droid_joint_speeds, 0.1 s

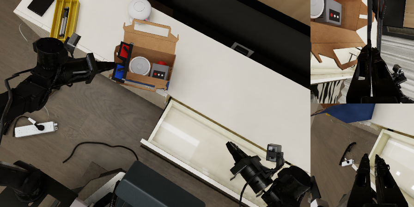R joints 9 88 -47 -23 44 14, 389 -148 182, 43 81 -40, 41 -57 -71, 10. L joints 7 76 -45 -26 -41 -65, 409 261 241, 69 -56 -45, 30 -33 89, 5. Camera 277 43 869, 15 9 -98, 51 -86 0

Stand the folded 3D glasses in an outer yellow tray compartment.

[-0.21, 0.02, -0.09, 0.24, 0.03, -0.57, 0.91, 0.50, 0.17, -0.29, 0.33, -0.36, 0.25, 1.00]
